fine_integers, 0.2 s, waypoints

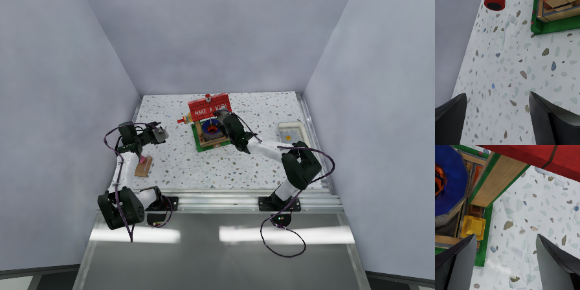R 374 -73 165, 90 19 -39, 36 -84 41, 53. L 325 276 206, 73 -60 -33, -61 -34 -72, 54. Camera -208 -47 932, 51 5 -86, 1 -100 -5
37371,-7277,16515,23696,8352,16451,5252,32497,27629,20605,-17660,17445,-17571,5421

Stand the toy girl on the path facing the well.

36247,-14131,16080,24625,9834,11497,5232,30558,34115,18720,-23111,13625,-15576,5494
